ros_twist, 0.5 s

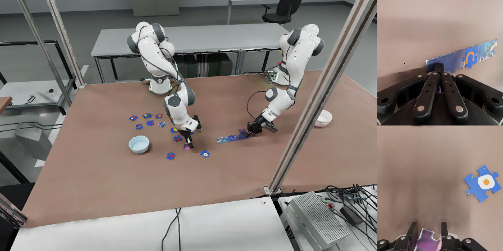R 625 -363 14, 1 26 -97, 100 8 3, 35. L 588 8 16, 1 -57 -82, 1 -82 57, 0. Camera 1492 -486 987, -73 9 -68, 12 99 0

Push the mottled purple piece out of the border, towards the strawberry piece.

right_twist: {linear: {x: 0.009, y: -0.009, z: 0.004}, angular: {x: 0.00, y: -0.02, z: 0.00}}
right_gripper: {position: 0.034}
left_twist: {linear: {x: 0.000, y: 0.000, z: 0.000}, angular: {x: 0.00, y: 0.00, z: 0.00}}
left_gripper: {position: 0.000}
